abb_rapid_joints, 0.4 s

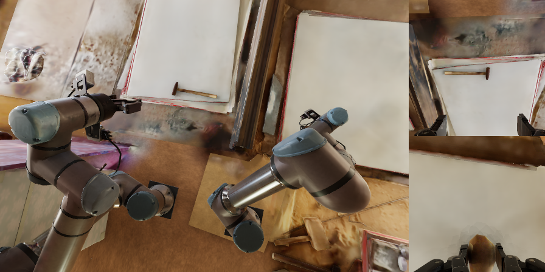R joints 51 -50 107 -147 -90 -48, 539 -485 29, 0 -1 -100, -17 99 -1, 38. L joints 72 -127 111 -104 -81 -15, 374 283 564, 52 -1 -86, 0 100 -1, 88. Camera 213 -87 1136, 16 15 -98, 23 -97 -11
T_ROB_R: MoveAbsJ [51.2,-50.0,107.4,-147.2,-90.3,-48.0], vmax, fine, tool0;
T_ROB_R: g_MoveTo 38.4;
T_ROB_L: MoveAbsJ [72.5,-127.4,111.2,-103.6,-81.5,-14.7], vmax, fine, tool0;
T_ROB_L: g_MoveTo 87.6;

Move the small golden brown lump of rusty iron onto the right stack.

T_ROB_R: MoveAbsJ [51.3,-49.0,107.4,-148.1,-90.4,-48.1], vmax, fine, tool0;
T_ROB_R: g_MoveTo 0.0;
